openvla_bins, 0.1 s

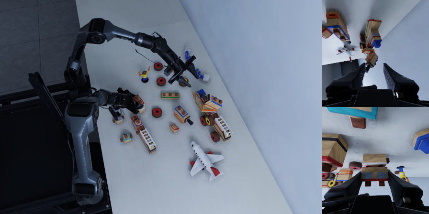R -115 -24 1306, 59 7 80, -55 -70 46, 63. L 140 -118 1194, 70 69 19, 68 -72 13, 49. Camera 1129, 0 -56 -83

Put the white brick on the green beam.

127 132 132 126 127 129 134 128 128 128 128 128 128 126
